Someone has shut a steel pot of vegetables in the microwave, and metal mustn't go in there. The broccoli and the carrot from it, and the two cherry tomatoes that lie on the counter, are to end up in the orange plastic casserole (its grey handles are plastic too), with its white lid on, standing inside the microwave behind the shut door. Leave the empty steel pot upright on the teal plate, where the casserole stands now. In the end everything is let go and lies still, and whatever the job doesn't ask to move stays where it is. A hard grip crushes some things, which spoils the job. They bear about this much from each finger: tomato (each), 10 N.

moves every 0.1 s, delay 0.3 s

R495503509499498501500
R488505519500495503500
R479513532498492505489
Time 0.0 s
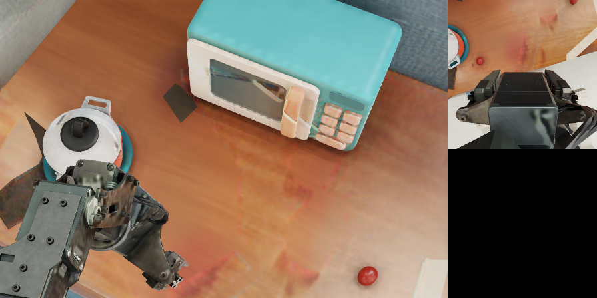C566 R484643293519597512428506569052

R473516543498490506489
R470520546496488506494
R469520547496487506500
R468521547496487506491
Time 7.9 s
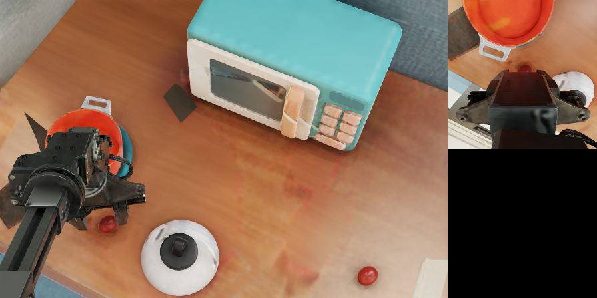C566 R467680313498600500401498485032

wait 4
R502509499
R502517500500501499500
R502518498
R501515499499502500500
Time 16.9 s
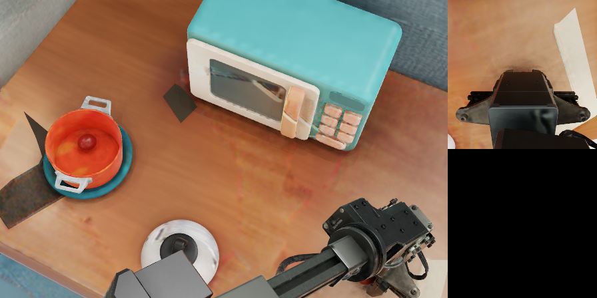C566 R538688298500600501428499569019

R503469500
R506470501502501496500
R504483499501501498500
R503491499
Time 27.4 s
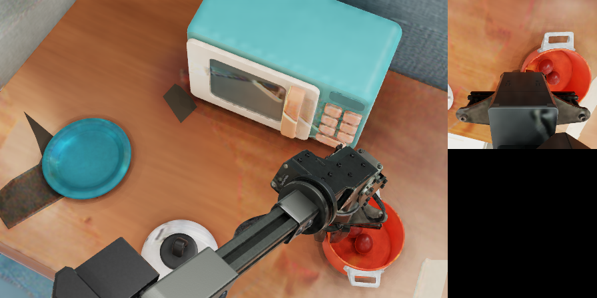C566 R527682309500600502401500511005

R499498501
R500498501
R499498501
R500498501
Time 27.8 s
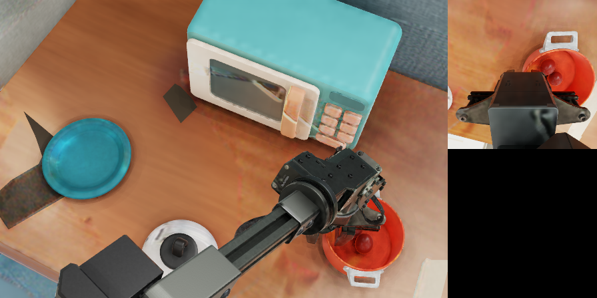C566 R527683309499600500401499510019

R500498501
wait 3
R502486501501500500500
R502474502
R497461512507503498500
R490452520513507496500
R481469530519513495508
R473488541524515494508
R471500537520512495512
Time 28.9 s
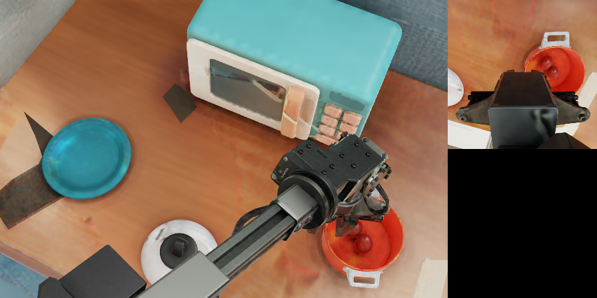C566 R525670313502599511402500519020

R475502531516511497509
R484500521511507497505
R489501513507504497500
R495500506504502498500
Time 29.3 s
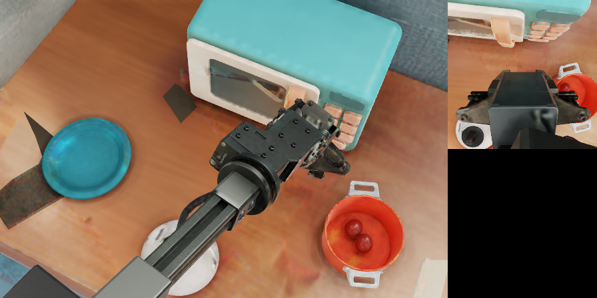C566 R517669327513593534407500537033

R497499502
hold
R500498501
R500498501
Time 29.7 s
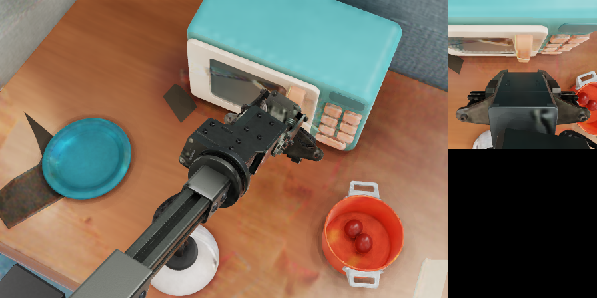C566 R514670330516591538408499540034

R500498501
hold
hold
hold
hold
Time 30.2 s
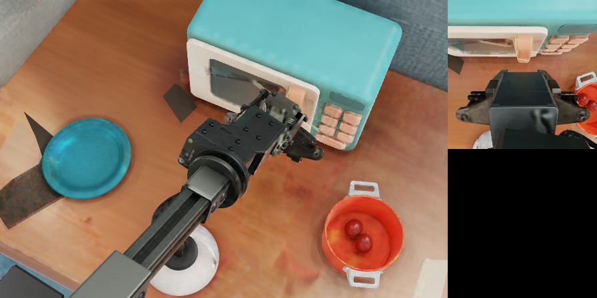C566 R514669330517591539408499540034

R504505508
R507510517
R507511518
R505513514
R503507510500500500492
R502505505500500500492
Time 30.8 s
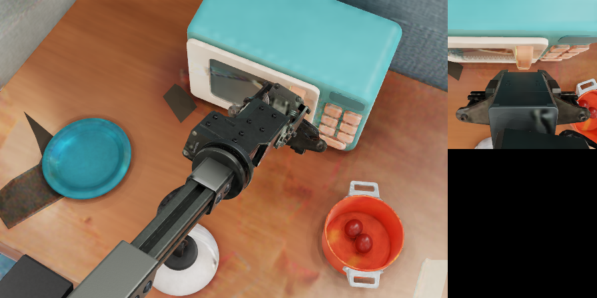C566 R516671334517590539408500540034

R501502503500500501480
R501501502499500501483
R501502502500500500491
R500502502500500500494
